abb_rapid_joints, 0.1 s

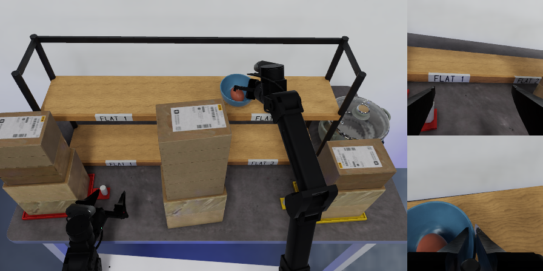R joints 15 107 127 -51 4 16, 513 -184 358, 82 15 -55, 4 -98 -21, 9. L joints 3 -3 -1 -6 14 -9, 240 271 129, 97 -20 -15, -17 -97 20, 91. Camera -246 -16 1084, 61 -1 -79, 2 -100 2
T_ROB_R: MoveAbsJ [15.4,106.8,127.3,-50.9,4.1,16.2], vmax, fine, tool0;
T_ROB_R: g_MoveTo 8.6;
T_ROB_L: MoveAbsJ [3.3,-2.6,-1.2,-6.2,13.7,-9.0], vmax, fine, tool0;
T_ROB_L: g_MoveTo 90.7;

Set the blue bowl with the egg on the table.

T_ROB_R: MoveAbsJ [15.4,106.3,126.7,-50.3,4.0,16.2], vmax, fine, tool0;
T_ROB_R: g_MoveTo 0.0;
